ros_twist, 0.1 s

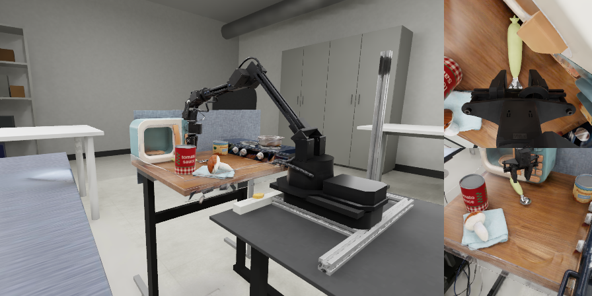R 447 72 57, 1 1 -100, 72 -69 0, 33. Camera -323 506 208, 79 -59 -17, -60 -80 1

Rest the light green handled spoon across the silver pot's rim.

twist: {linear: {x: 0.003, y: -0.004, z: -0.002}, angular: {x: 0.00, y: 0.00, z: 0.00}}
gripper: {position: 0.034}
